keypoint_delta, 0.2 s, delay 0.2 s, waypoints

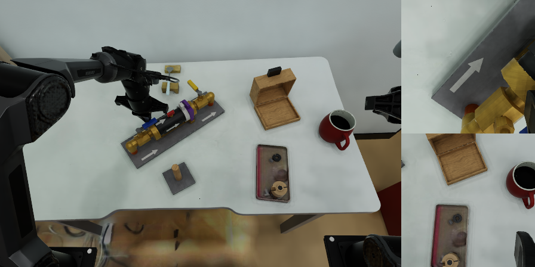R 305 362 248, -1 83 55, 100 4 -5, 12. L -178 616 397, -1 100 2, 98 1 -21, 0. Camera 728, -3 87 48, 100 3 0

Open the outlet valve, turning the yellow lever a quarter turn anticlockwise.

R500501500505499500496499500 L492464512503500497503501496
